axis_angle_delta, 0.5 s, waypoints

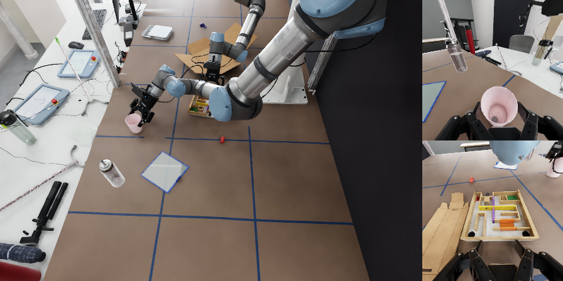R 414 62 13, 11 58 -81, 98 -18 0, 79. L 796 341 65, 58 57 -58, 70 -71 0, 88. Camera 372 1111 1020, 2 -57 -82, -100 -3 -1

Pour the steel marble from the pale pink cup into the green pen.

right position: 0.0 0.0 0.0; rotation: -0.25 0.26 -0.93 0.1; gripper: 8.0
left position: 0.6 0.6 -0.3; rotation: -0.32 -0.37 0.87 0.1; gripper: 8.7
